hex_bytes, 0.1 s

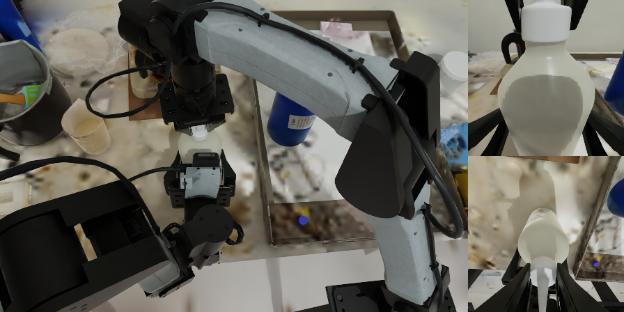R -27 518 306, 2 100 2, 98 -2 21, 29. L -25 604 291, -5 11 99, 100 0 5, 75. Camera 702, 6 90 44, 100 -6 0

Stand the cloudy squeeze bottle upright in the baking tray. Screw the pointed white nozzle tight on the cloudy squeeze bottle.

80A8007EA80A7FA8EDD10800800800800800800568
